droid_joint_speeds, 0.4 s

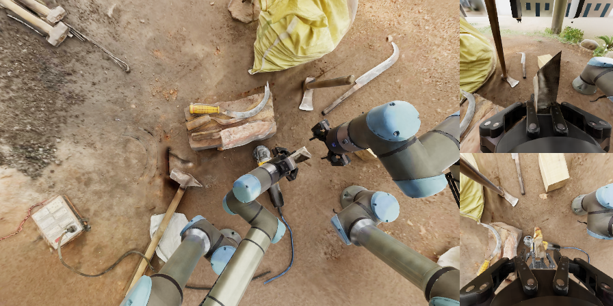R joints 105 -108 94 -78 -85 -84, 305 -90 397, -2 9 -100, -99 -17 0, 66. L joints 31 -104 138 -172 -106 -165, 299 -47 251, 13 -76 -64, -98 -17 0, 29. Camera 312 210 1115, 9 -3 -100, -32 -95 0

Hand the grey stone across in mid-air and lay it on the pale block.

[0.16, -0.01, 0.32, -0.34, 0.05, 0.14, 0.34, 0.00, 0.00, 0.00, 0.00, 0.00, 0.00, 1.00]
